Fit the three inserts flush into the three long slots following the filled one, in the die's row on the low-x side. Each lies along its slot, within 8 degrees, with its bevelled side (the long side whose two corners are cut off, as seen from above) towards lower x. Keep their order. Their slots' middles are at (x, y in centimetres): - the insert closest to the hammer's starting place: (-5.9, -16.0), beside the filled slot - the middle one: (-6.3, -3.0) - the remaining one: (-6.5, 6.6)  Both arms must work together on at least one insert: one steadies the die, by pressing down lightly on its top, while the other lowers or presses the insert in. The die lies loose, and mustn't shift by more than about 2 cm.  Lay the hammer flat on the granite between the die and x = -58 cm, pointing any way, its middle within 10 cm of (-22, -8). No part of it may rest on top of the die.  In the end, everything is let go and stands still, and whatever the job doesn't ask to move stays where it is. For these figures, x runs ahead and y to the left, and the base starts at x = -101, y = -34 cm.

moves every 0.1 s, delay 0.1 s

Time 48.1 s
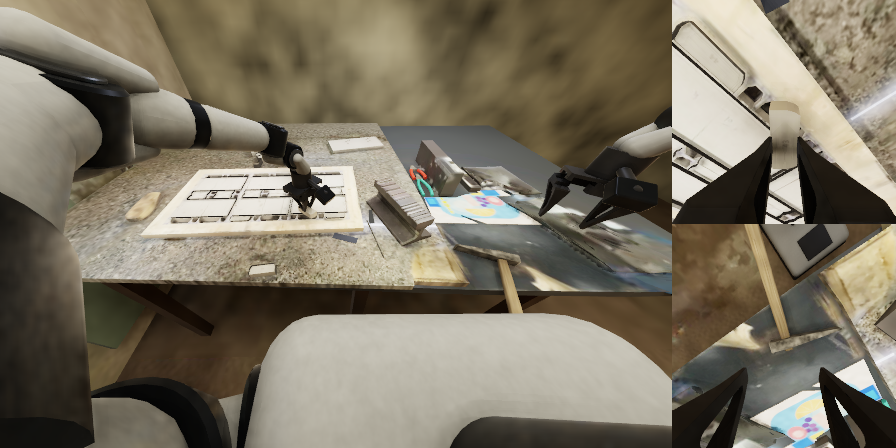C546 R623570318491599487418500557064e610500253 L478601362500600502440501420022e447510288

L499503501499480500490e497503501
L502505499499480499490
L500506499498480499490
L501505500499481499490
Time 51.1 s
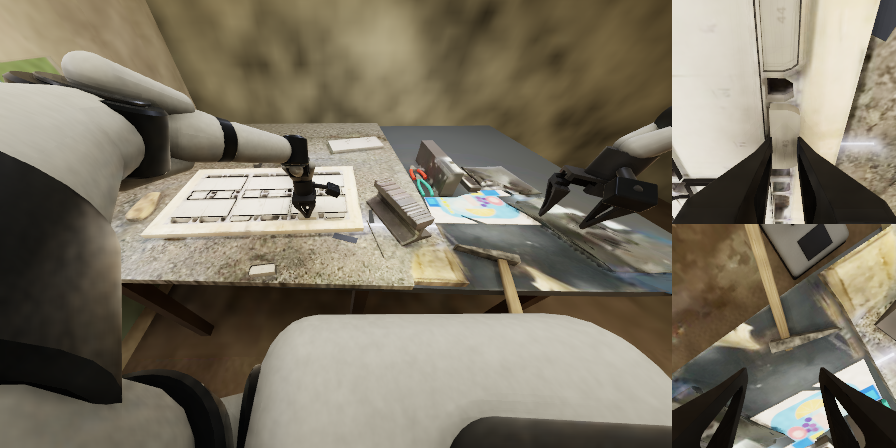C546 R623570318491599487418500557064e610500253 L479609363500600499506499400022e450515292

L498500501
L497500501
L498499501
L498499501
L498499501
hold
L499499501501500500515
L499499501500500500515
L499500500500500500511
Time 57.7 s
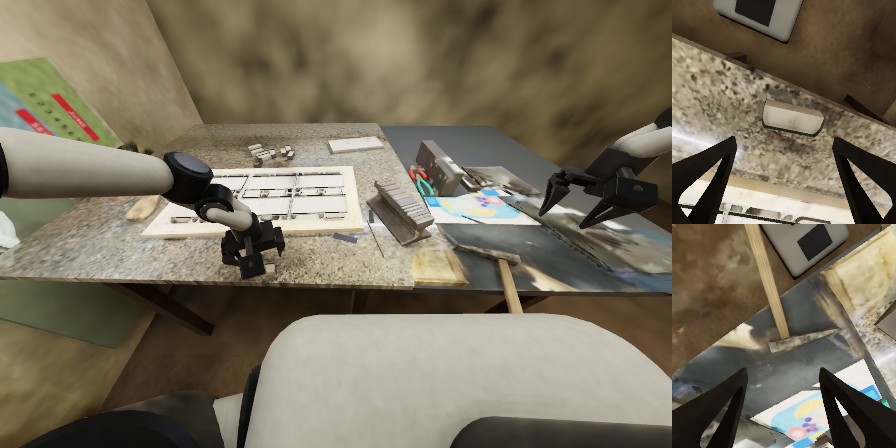C546 R623570318491599487418500557064e610500253 L455603314499600499407499465088e429500253

L497499499501512500500
L498498501501511500500
L500498501501513500500
L500498502501509500500
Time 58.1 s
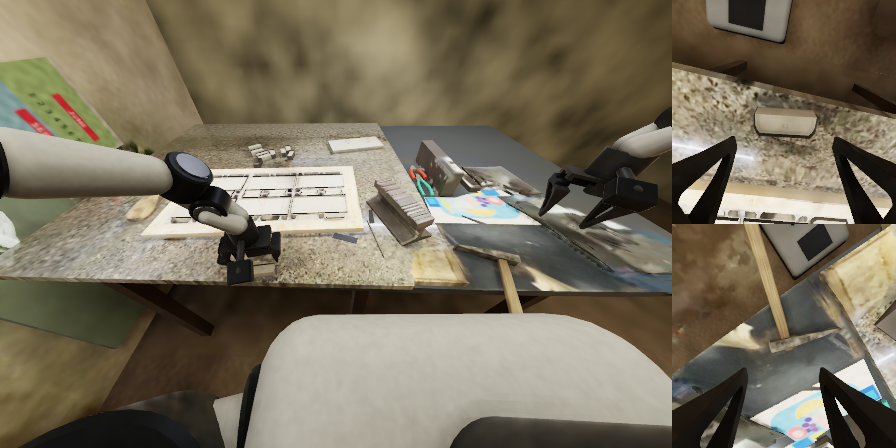C546 R623570318491599487418500557064e610500253 L453604312499600499402499481088e429500254

L501496505501503500500
L501496505
L501496505
L501496504
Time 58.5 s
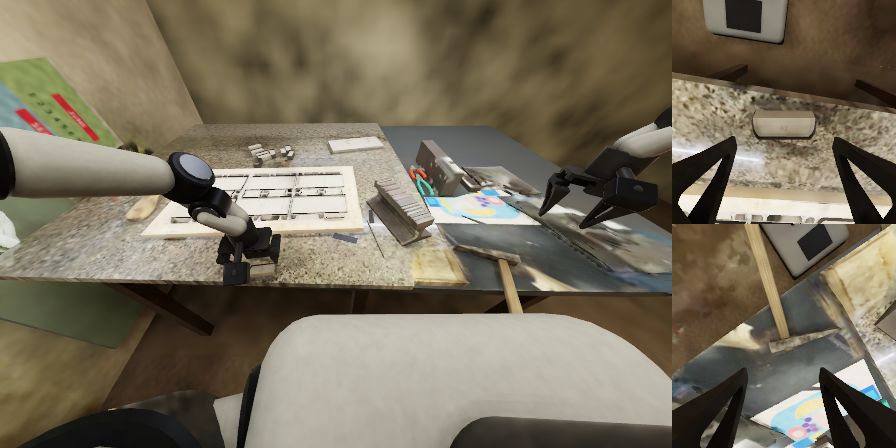C546 R623570318491599487418500557064e610500253 L453605312499600499401499485088e429500254

L501496504
L500497503
L500497502
L500498502
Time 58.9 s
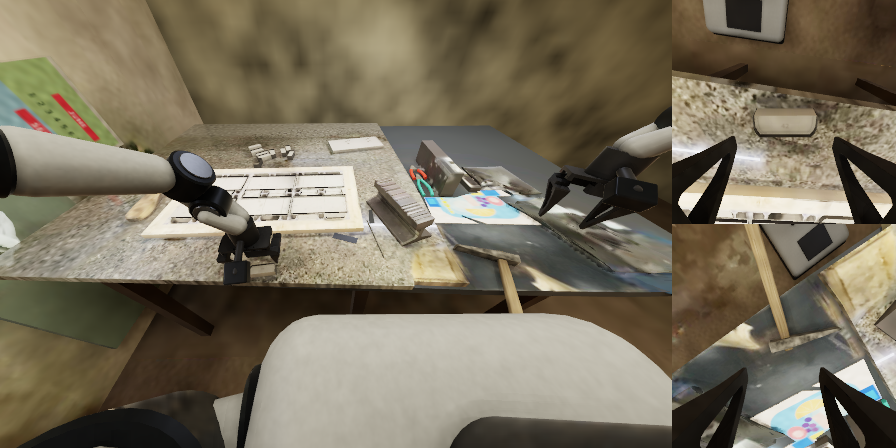C546 R623570318491599487418500557064e610500253 L453604313499600500401499486088e429500254

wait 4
L500506498
L500511496501499500500
L500511497
L501510496
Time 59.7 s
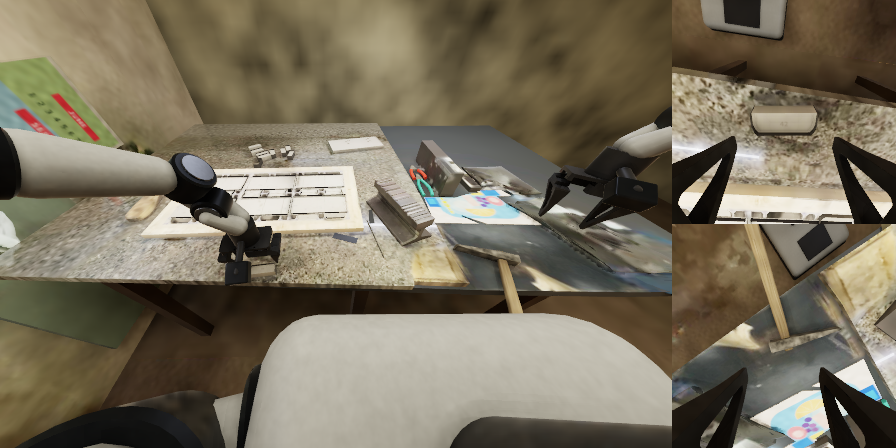C546 R623570318491599487418500557064e610500253 L453605314499600501401499485088e429500255

L500510498
L500510498
L500510498
L501507499
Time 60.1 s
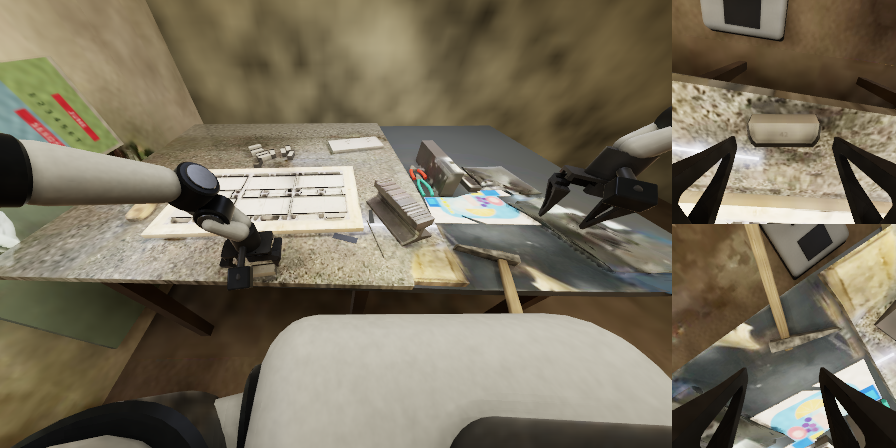C546 R623570318491599487418500557064e610500253 L453609313499600501401499485088e428501256

L501507499
L500508499
L500506498500500500468
L499504498500500501468
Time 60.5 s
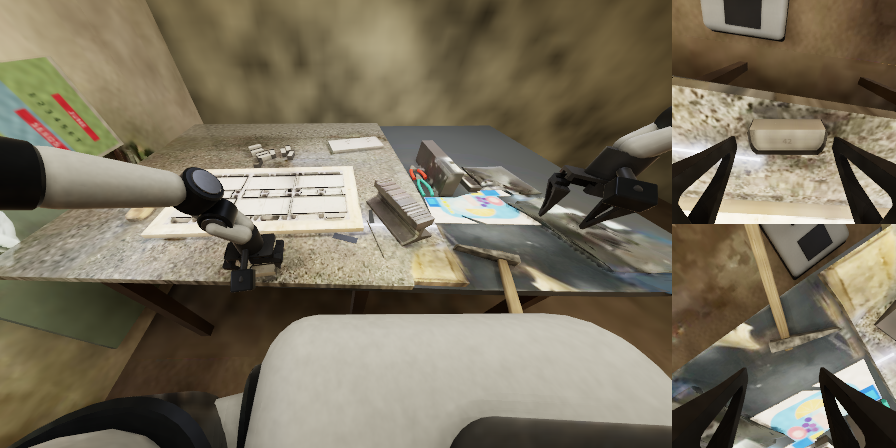C546 R623570318491599487418500557064e610500253 L454611313500600501401500485081e428502257

L499502500501500501482
hold
L499501499
L498501499
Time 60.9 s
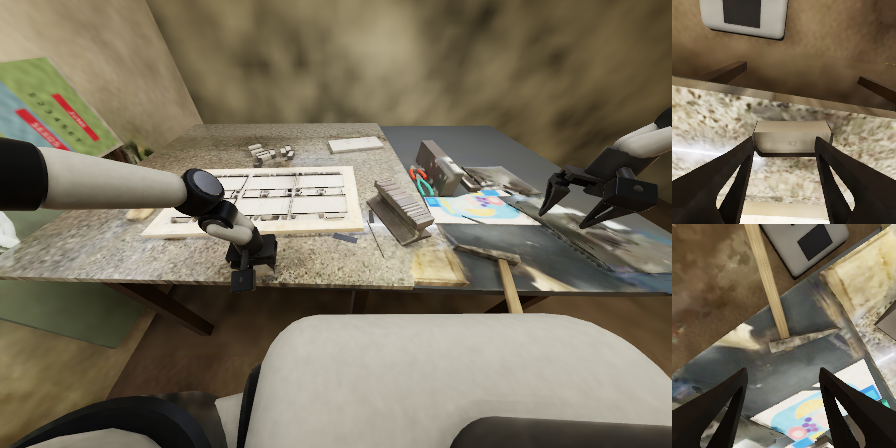C546 R623570318491599487418500557064e610500253 L453611313499600502401499485055e428503258

L499501498
L499501498
hold
hold
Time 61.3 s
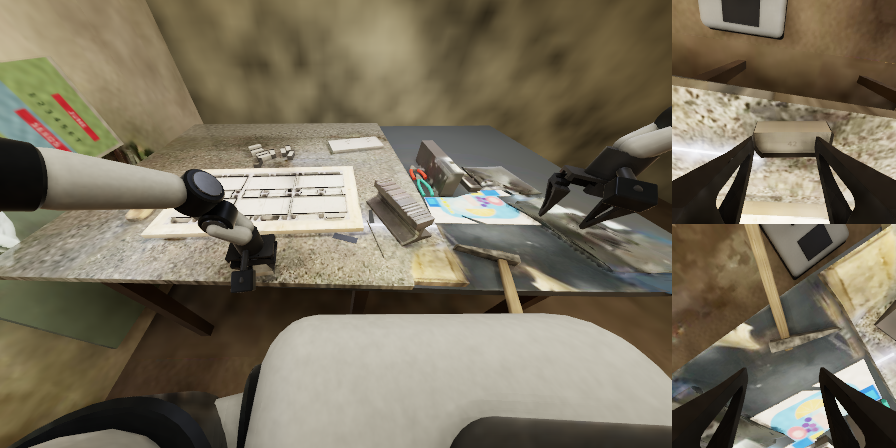C546 R623570318491599487418500557064e610500253 L453612313499600502401499485055e428502257

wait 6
L500492498
L500484499
L500478499499500499534
L501475502500499499534
L501483502500499500519
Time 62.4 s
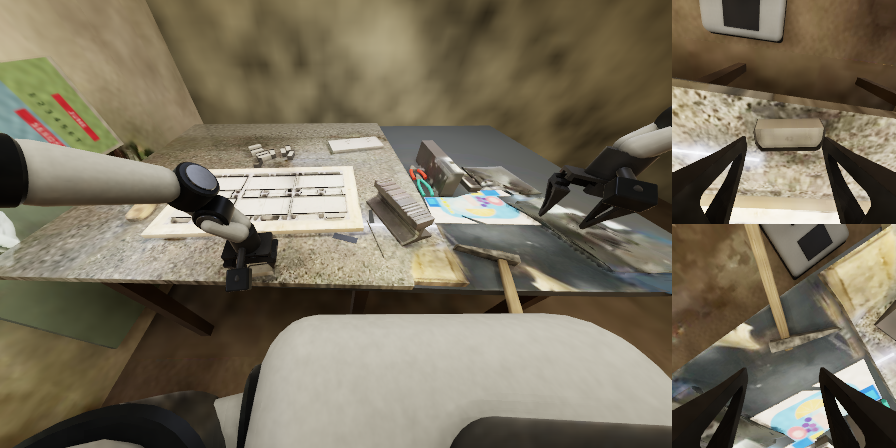C546 R623570318491599487418500557064e610500253 L453607311499600500401499486078e429501255

L502490503
L502495501
L502496501
L502496501
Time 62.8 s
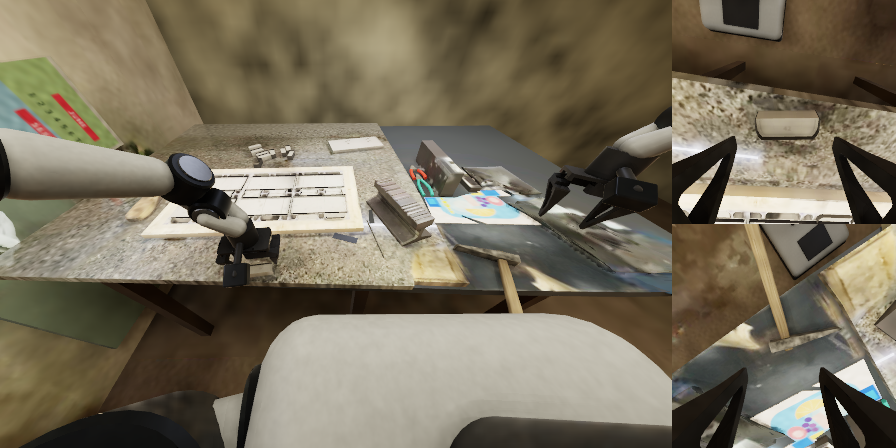C546 R623570318491599487418500557064e610500253 L452605312498600501401498485088e429500254

L502496501
L501497501
L501498500
hold
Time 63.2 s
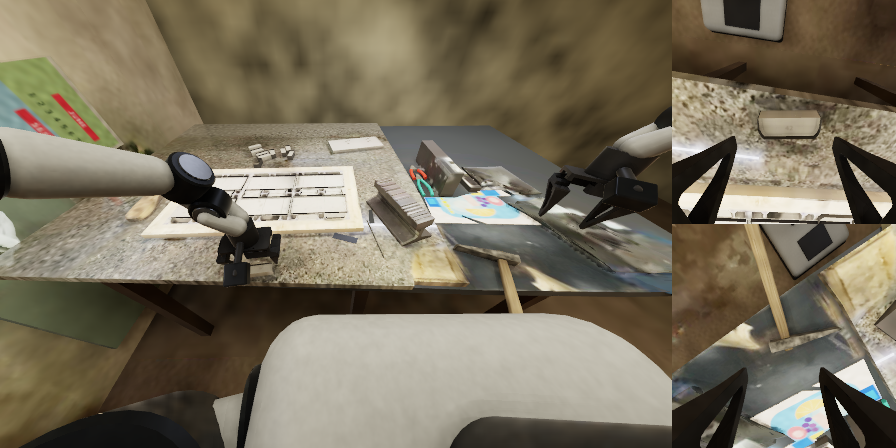C546 R623570318491599487418500557064e610500253 L453604312498600501401499485088e429500254

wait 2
L497506500
L495511499500499499500
L495511499
L496509502
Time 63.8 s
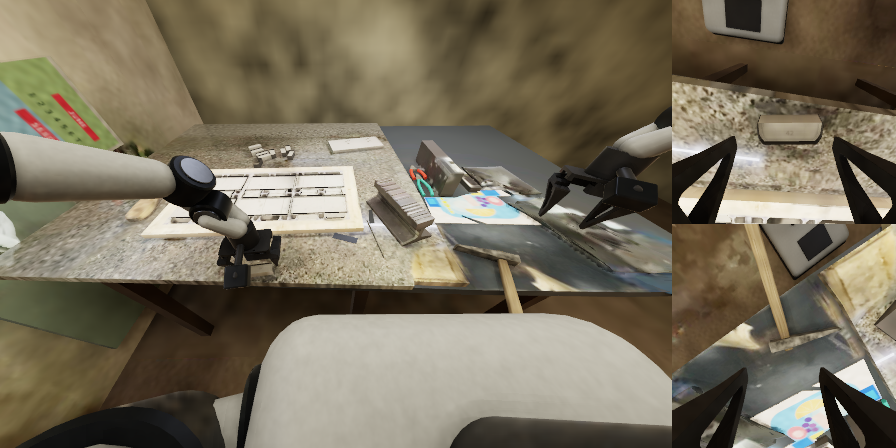C546 R623570318491599487418500557064e610500253 L453606312499600500401499485088e429500254

L497508503
L498509502
L498509502
L499507501
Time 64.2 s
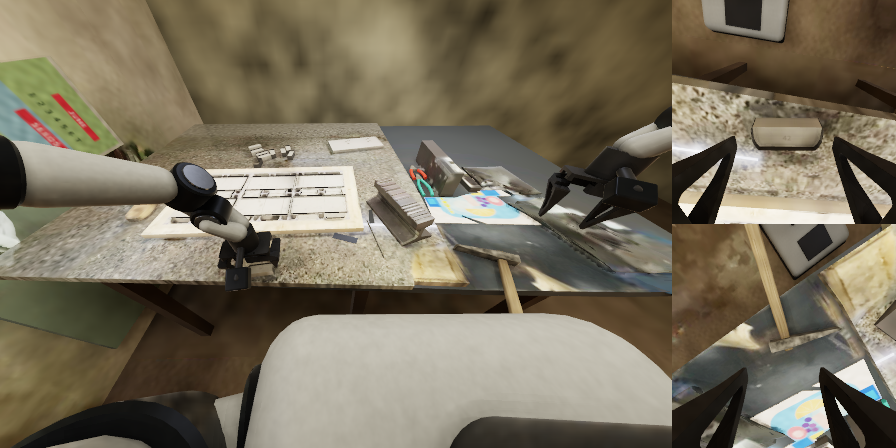C546 R623570318491599487418500557064e610500253 L452609312500600501401500484088e428502255

L499508501
L499508501
L499507501501500500468
L498504501501500500468
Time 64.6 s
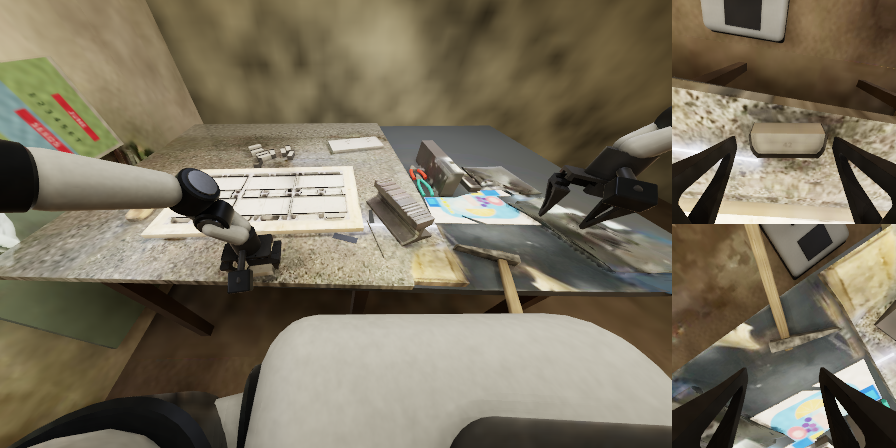C546 R623570318491599487418500557064e610500253 L452611312500600501401500484088e428502256

L499502501501500500482
L499502501
L499502500
L499502500
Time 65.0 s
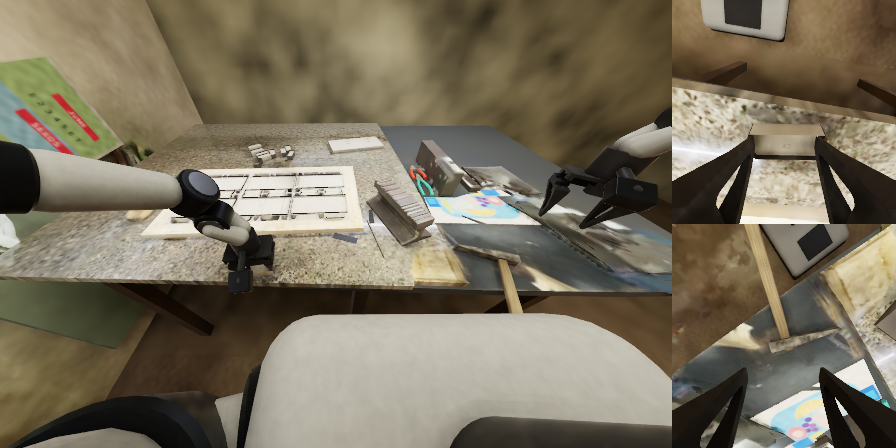C546 R623570318491599487418500557064e610500253 L452611312500600501401500484055e428503257

L499501500
hold
hold
hold
L499501499
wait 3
L499501499
hold
L499496499
L499492499
L499493499500500500534
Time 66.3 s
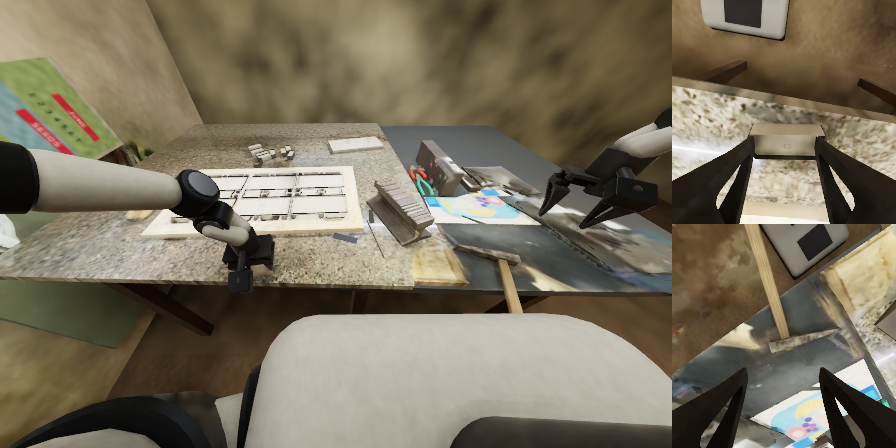C546 R623570318491599487418500557064e610500253 L452611312500600502401500484055e428502256

L500495500500501500534
L500497499499500500520
L501497499
L501497500
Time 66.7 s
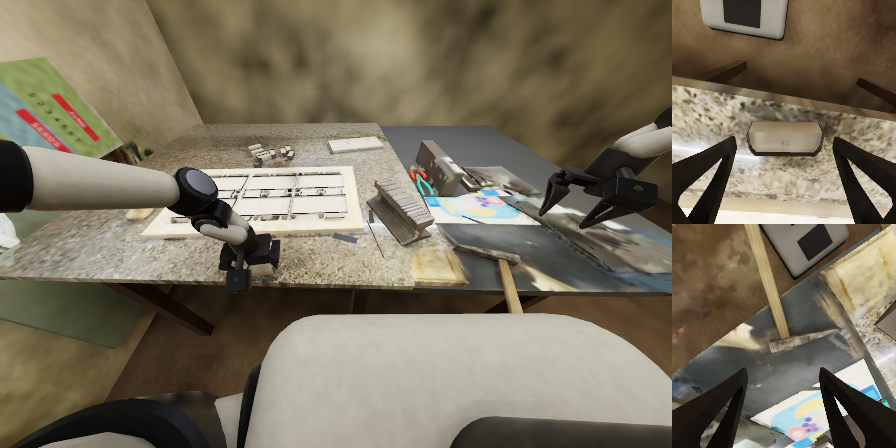C546 R623570318491599487418500557064e610500253 L452610312500600502401500484088e428502256

L501497500
L501498500
hold
hold
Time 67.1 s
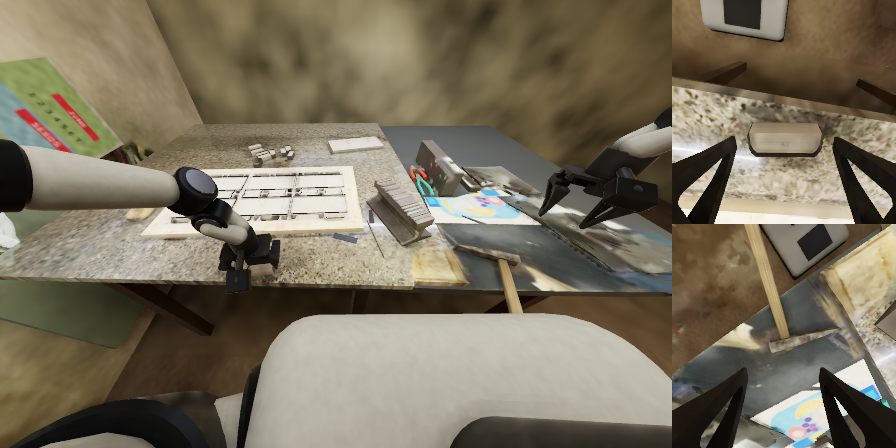C546 R623570318491599487418500557064e610500253 L452610312500600501401500484088e428502256

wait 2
L499502502500501500500
L498504503
L499503503
L501503502
L501503502
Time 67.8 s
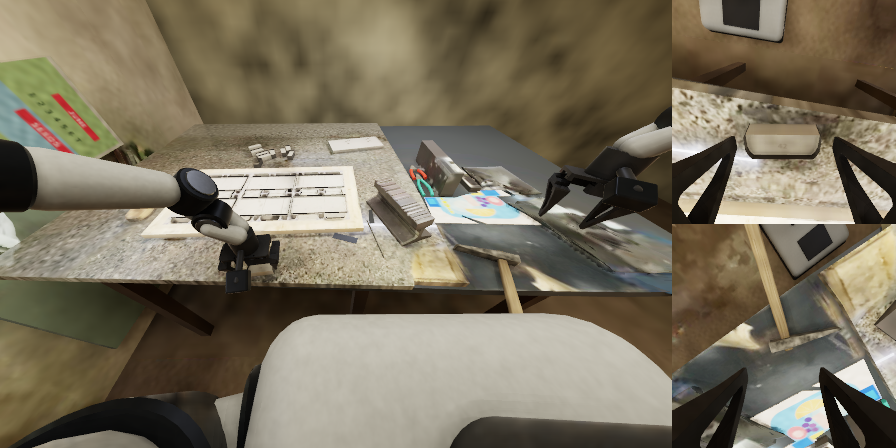C546 R623570318491599487418500557064e610500253 L451611312499600500401499484088e428502256

L501505503
L500507503
L500505503501501500468
L500502503501501500468
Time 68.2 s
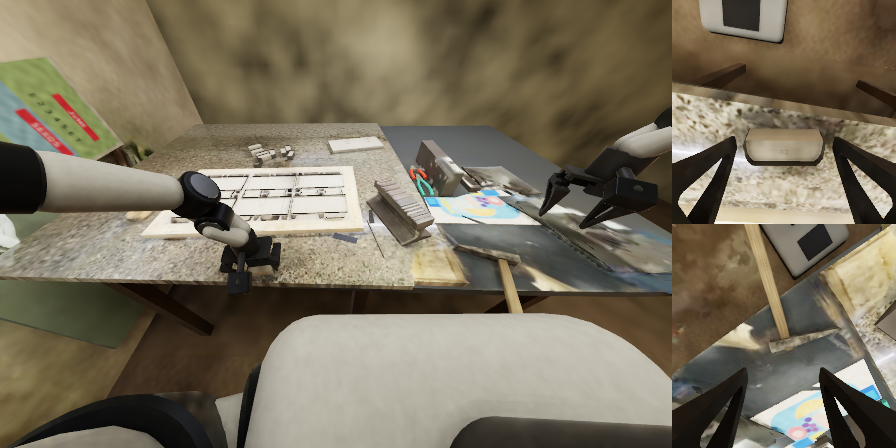C546 R623570318491599487418500557064e610500253 L451613312499600500401499485082e428503257

L500501503501500500481
L500500503501500500492
L500500503501500500492
L500501503501500500492
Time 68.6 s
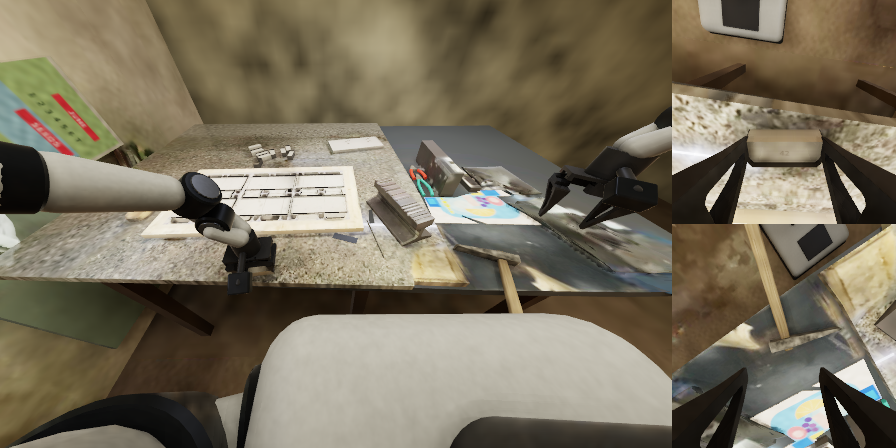C546 R623570318491599487418500557064e610500253 L452613312499600500401499485065e428503258

hold
hold
hold
hold
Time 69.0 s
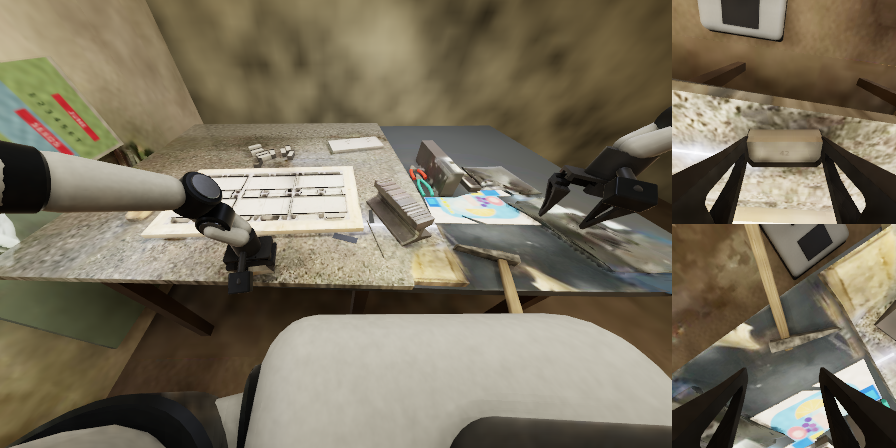C546 R623570317491599487418500557064e610500253 L451613313499600501401499485065e428503258

R500501500 L500491500
R500503500500499500500 L500481500500499500490
R500507500500498500500 L499473505499492500490
R499509501500498501500 L498469511500484500490
R499510500500498501500 L497478516501481500490
R499510499500498501500 L495488518501480501490
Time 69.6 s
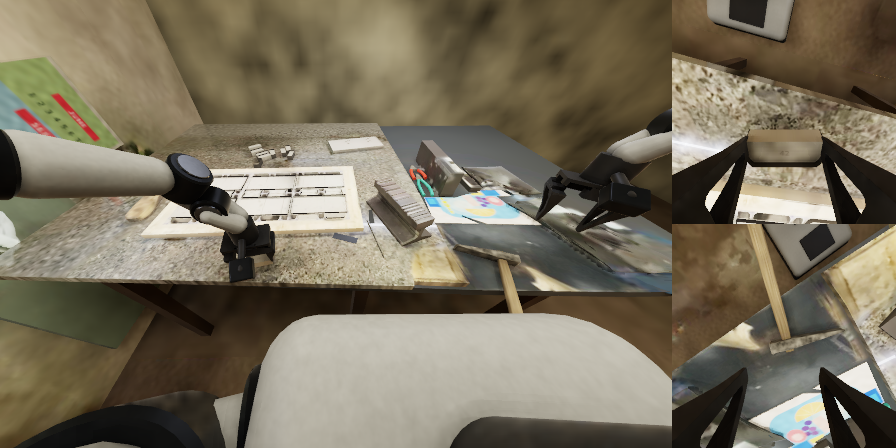C546 R623573318492599486417501556064e610501254 L452605314500600499403500475065e429501255

R498509499500498501500 L495495518500480501490
R499509500500498501500 L498498517499481500490
R499510500501498500500 L499499517499481500490
R499510500500498500500 L499499517500481500490
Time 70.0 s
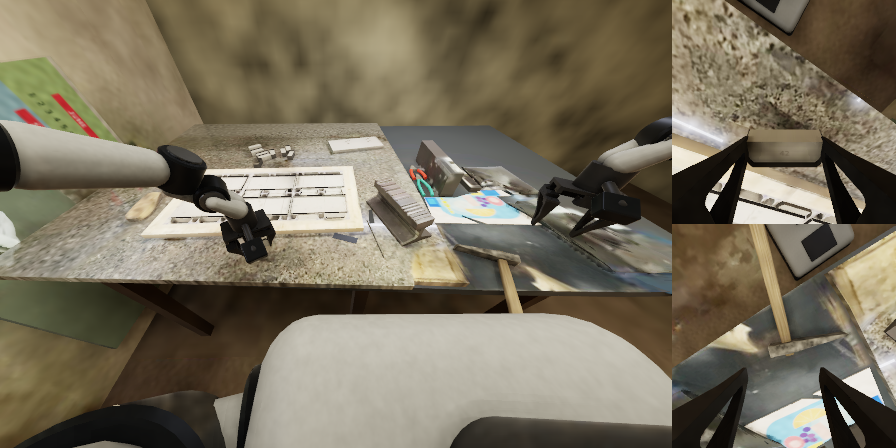C546 R623577317492599486415501553064e611502255 L450602323499600501416500445065e429501256

R499510500500498501500 L498499516500480500490
R499509501 L499498516499480500490
R499510500500498501500 L499498517499481500490
R499510499 L500498517499481500490
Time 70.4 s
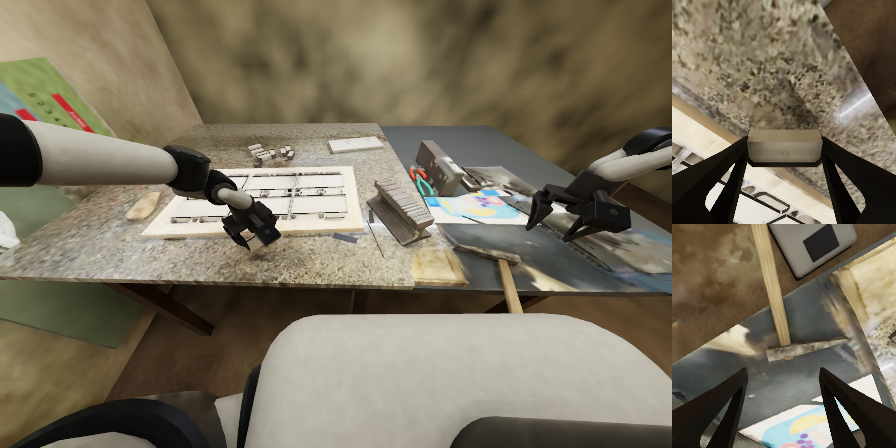C546 R623581317492599485414500550064e612504256 L449602330499600501436500423065e429502259

R499510500500498500500e505506499 L499499516499481500490
R500510500 L499499516499481500490e498506508
R501511498500499500500 L499499516499481499490e499507509
R502512496499499500500 L500500513499481499490
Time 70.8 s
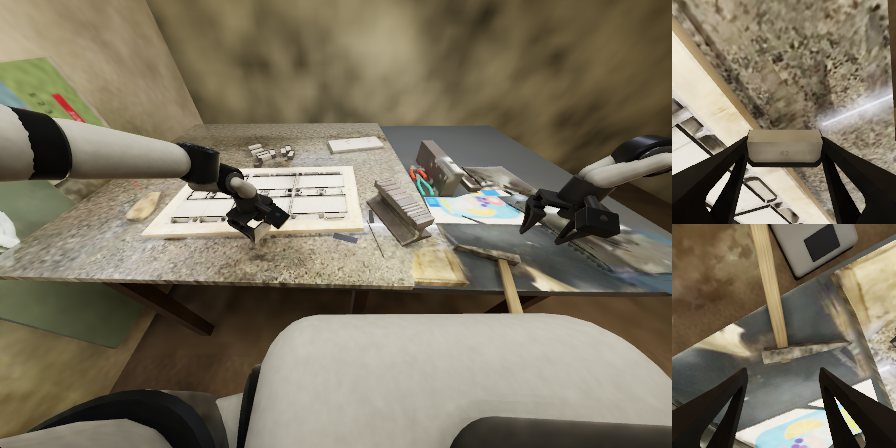C546 R622584318492599486412500548064e614505256 L448602337498600501456500410065e430503263

R500509501500498501500 L498502512498480500490
R499508502 L501499514499481499490
R498509500501498500500 L502498515500481499490
R498509500 L501499514499481499490
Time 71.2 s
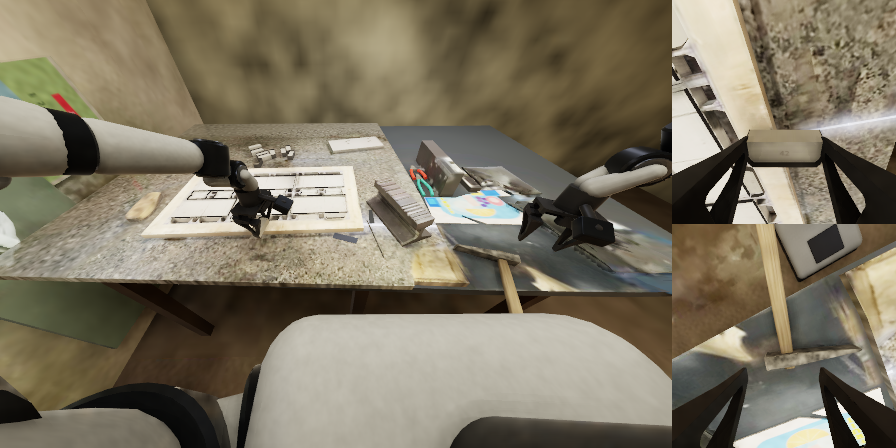C546 R624590317493599485411501546064e615507257 L447602344499600501487501401065e431505268

R499507501500498501500 L501500513499481499490
R501507500 L502499513499481499490
R500507500500498501500 L502499512500481499490
R500507500 L502499514500481499490
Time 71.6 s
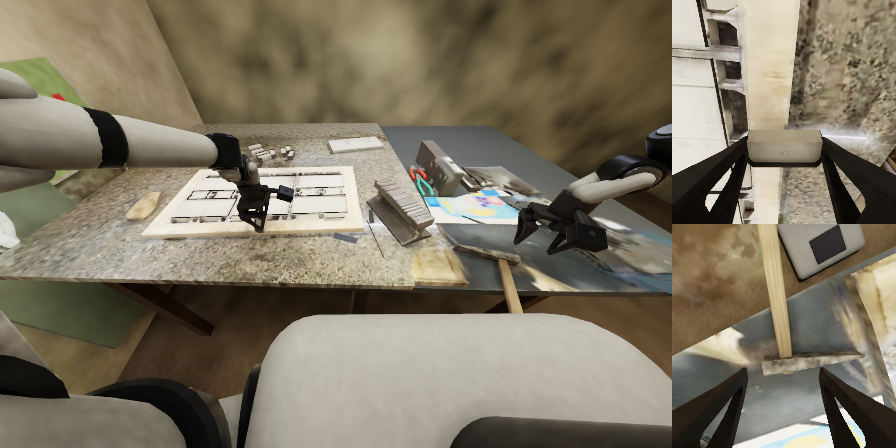C546 R623593316493599485410500544064e615508257 L446602348499600499512499401065e433507272

R498506501501498500500 L502499513500481499490
R497506501500497500500 L502499512500481499490
R499505501 L503499510500481499490
R500505501500498501500 L502499510500481499490
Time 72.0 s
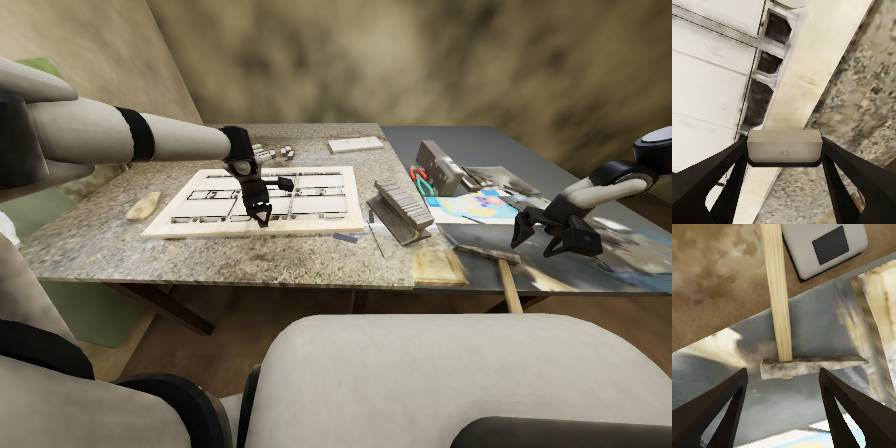C546 R624596316494599484409501541064e616510258 L446602354499600500543500410065e435510278

R499505501 L502500509500481499490
R499505501501498501500 L502500509500481499490e503512512
R498505501 L503500508500481499490e503513512
R498504501500498501500 L502501507500481499490
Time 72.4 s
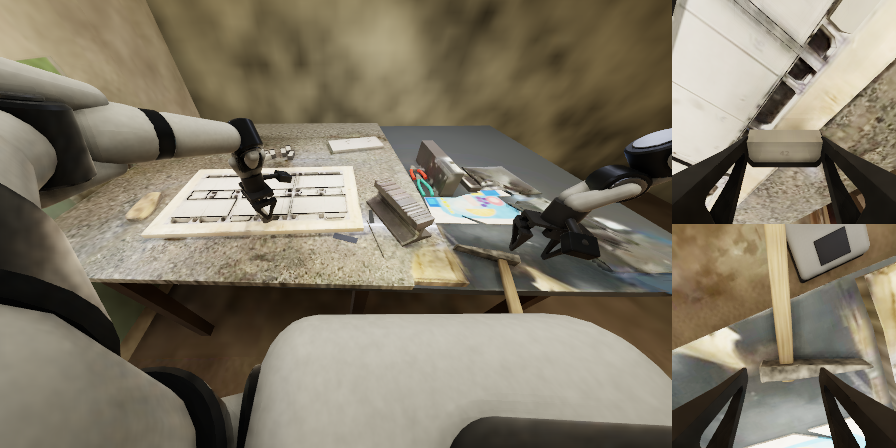C546 R624598316493599484408500539064e616511259 L446601358499600500566501425065e437514283

R500503500 L502503505499481499490
R499503501500498500500 L503503506500481499490
R499503501 L503504506500481499490
R498502501501498501500 L502506504499481499490
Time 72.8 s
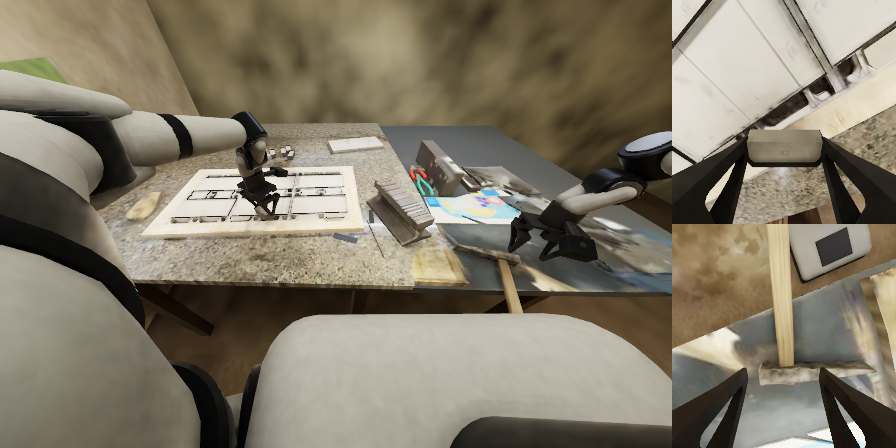C546 R624600316494598484407501537064e616512259 L446602361499600501585501447065e439519288

R498502501501497501500 L502506503499481499490
R498502501 L504505503499481499490
R500501500500498500500 L503505502500481499490
R499501500 L503504502500481499490
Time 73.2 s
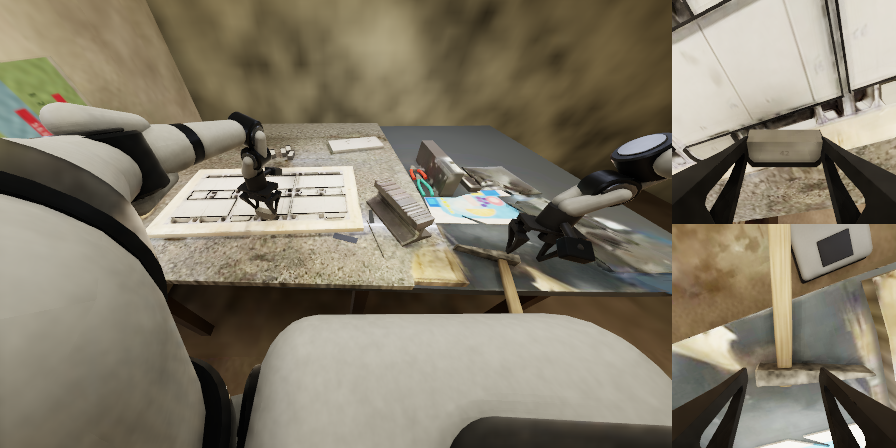C546 R624601316494599484406500535064e616512260 L445604363499600500595501469065e441525292

R498500501500498501500 L502503501499481499490e516495507
R499500500 L503500503500481499490e519490507
R499500501500498501500 L503495507502486500490
L504493509503491499490
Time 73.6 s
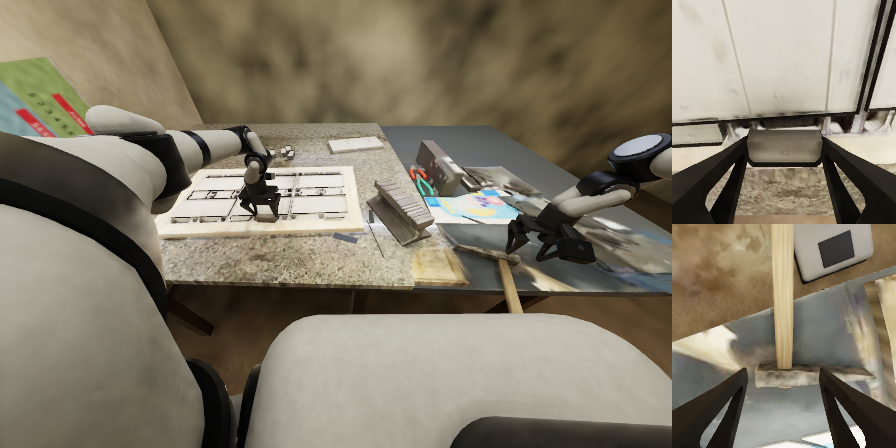C546 R624601316495599484406500533064e617513260 L445608361500600497600500497065e446526295

R498500500 L502496505502496500490
L501498502e505494500
R498499500 L501498502e504494500
L504495505502499498490
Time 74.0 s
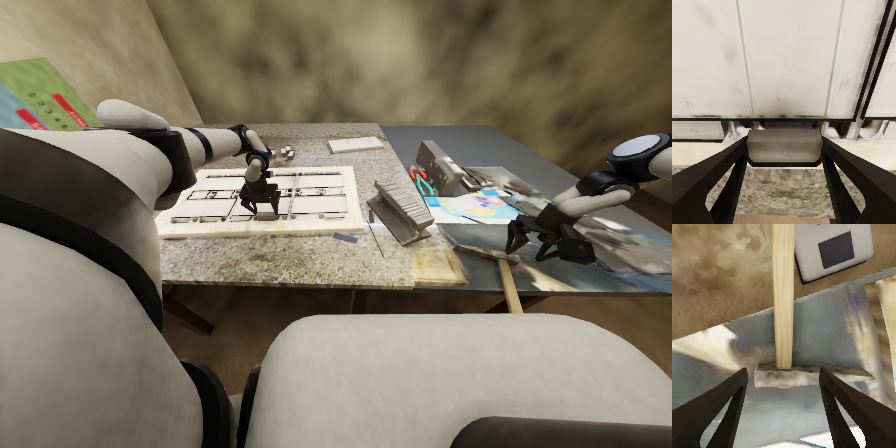C546 R624601316495599484405500532064e617513260 L445607362499600498600501504065e448525296

L505495505502499498490
L501498502
hold
hold
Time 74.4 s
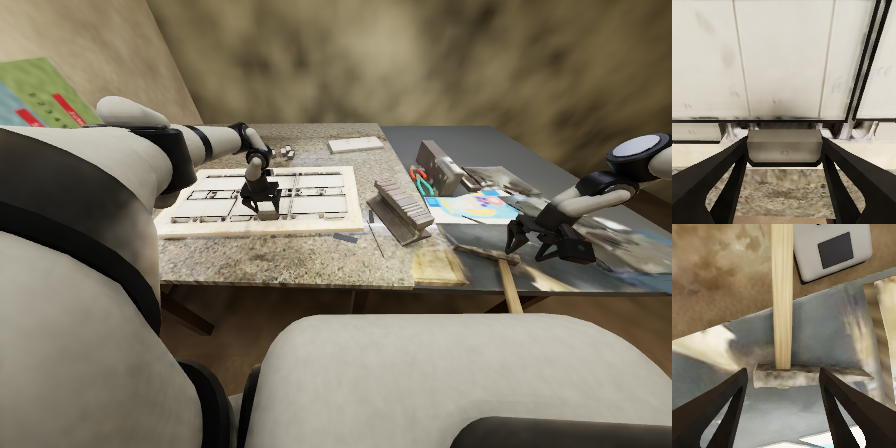C546 R623601316494599484405500532064e617513260 L446606364501600499600500505065e449524296

hold
hold
hold
L500499502
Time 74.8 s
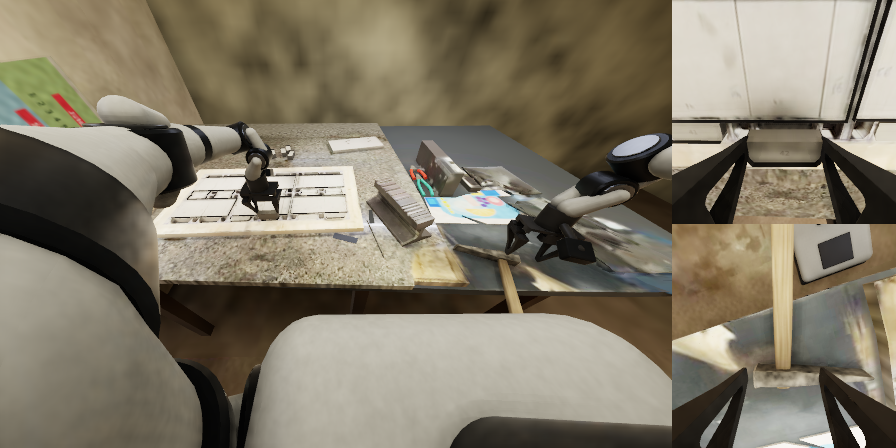C546 R623601316494599484405500531064e617513260 L446606364500600499600500505065e449524296

L500499503
L501502501
L501506498e509496502
L500508498e511496502
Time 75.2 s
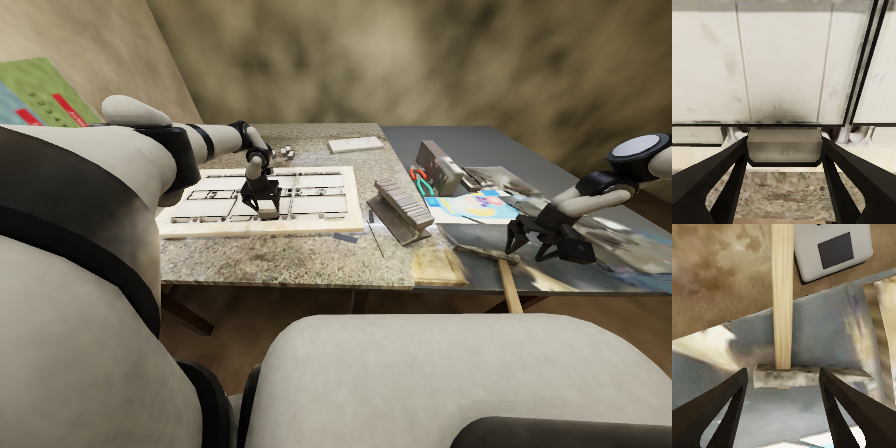C546 R623601316494599484405500531064e617513260 L446606365501600500600499506065e450524297

L501506501
L503505502
L500507500
L499505499e507498501
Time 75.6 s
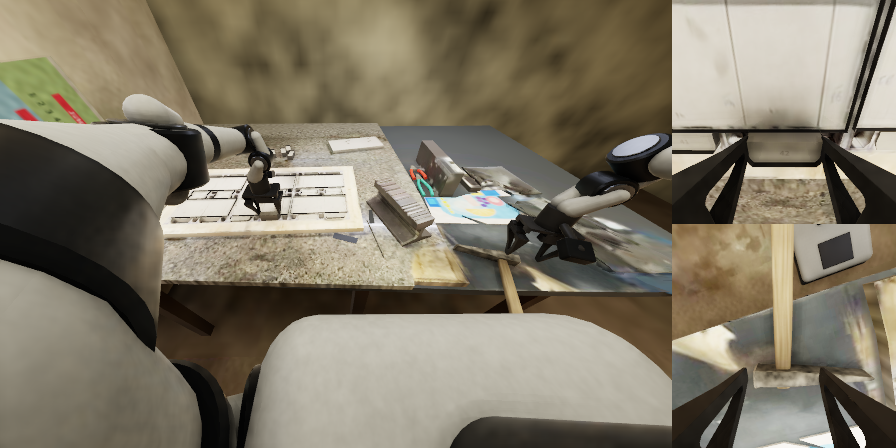C546 R623601316494599484405500531064e617513260 L447609365501600500600499506065e453524298

L499503499e507497501
hold
L502496502
hold
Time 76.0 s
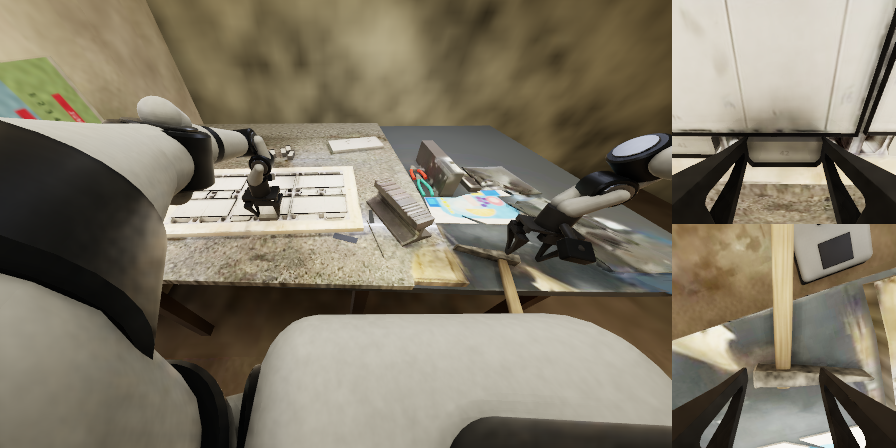C546 R623601316494599484405500531064e617513260 L446611364500600499600500505065e455524298

hold
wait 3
L500500499500500500514
L500499499500500500513
L500499500500500500510
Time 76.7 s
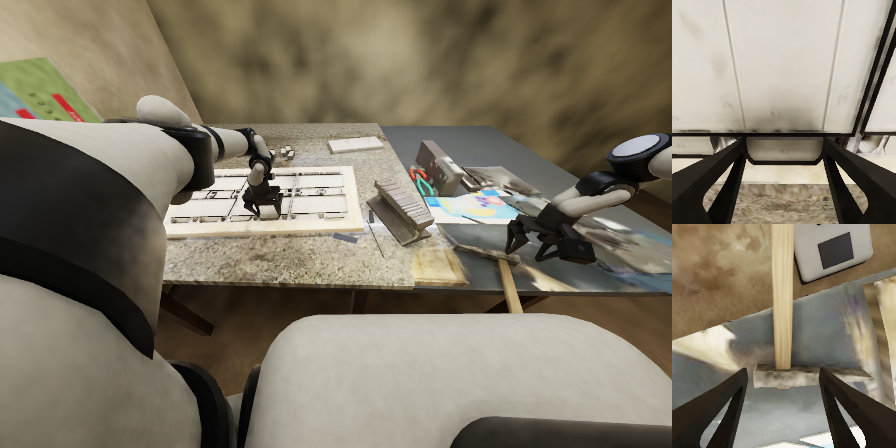C546 R623601316494599484405500531064e617513260 L446610364501600500600499505071e455524298

hold
hold
hold
L499498498
L500495498
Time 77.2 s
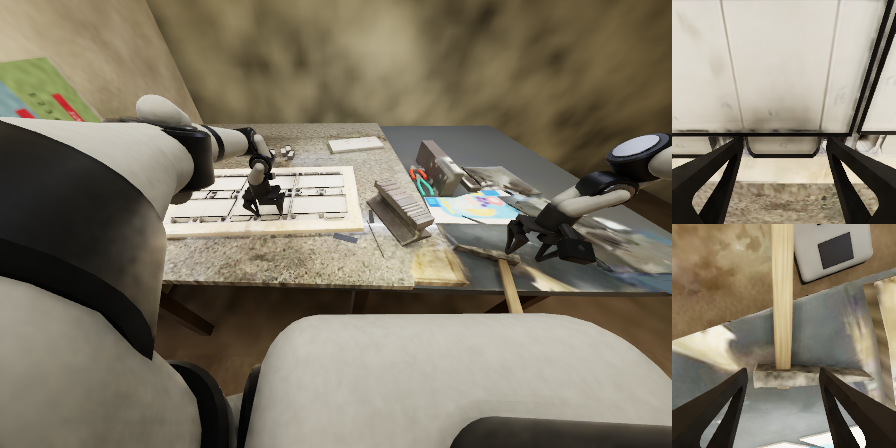C546 R623601316494599484405500531064e617513260 L447610364501600500600499505076e455524298

L500492498
L499491498
L499493498500500501462e506490498
L498494498500500501462e508491499
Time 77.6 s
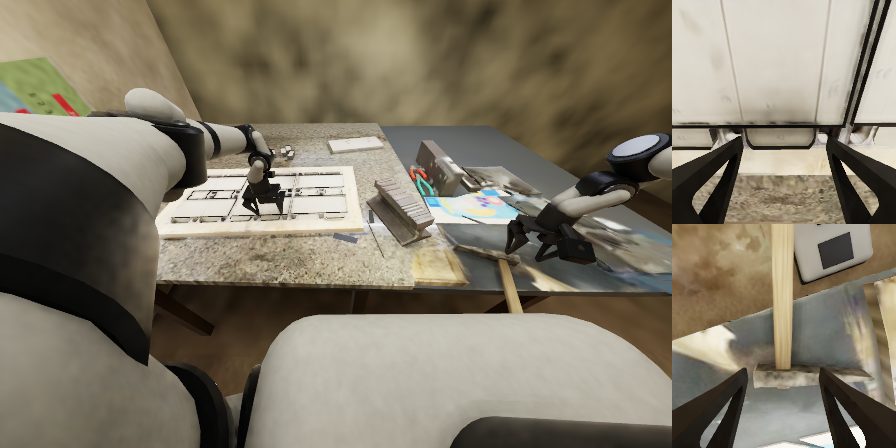C546 R623601316494599484405500531064e617513260 L447608363501600499600499505069e454522297

L503498504502500499476
L507502506
L504506502
L504507501
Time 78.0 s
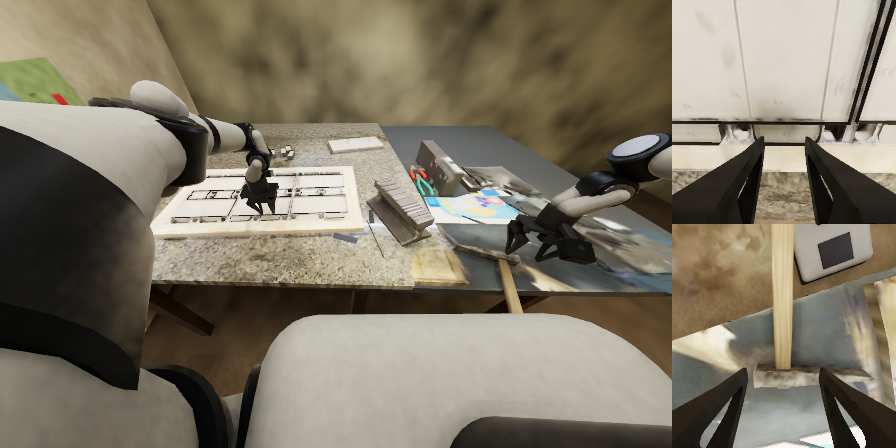C546 R623601316494599484405500531064e617513260 L446607363500600500600500505037e455521297

L502507499e505501502
L501507498e503500500
L502505498
L502503499
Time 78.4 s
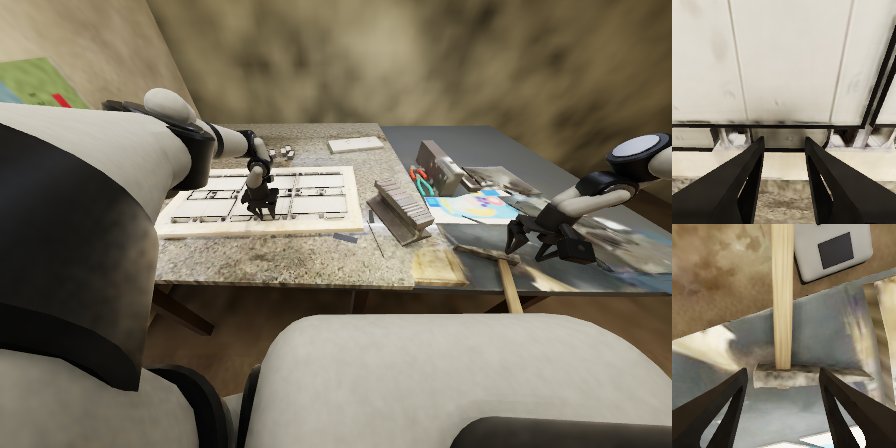C546 R623601316494599484405500531064e617513260 L446611362500600499600500505037e456522297

L500504496
L496504496
L497503497
L500500500
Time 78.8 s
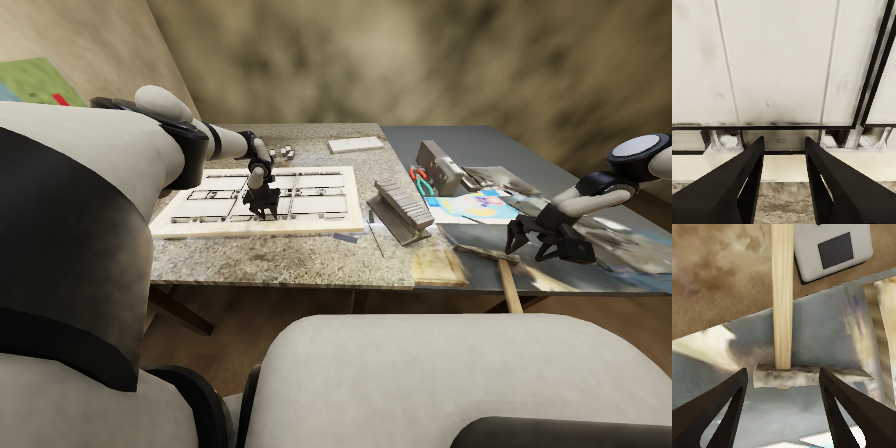C546 R623601316494599484405500531064e617513260 L447611362501600501600498505037e455521296

hold
hold
hold
hold
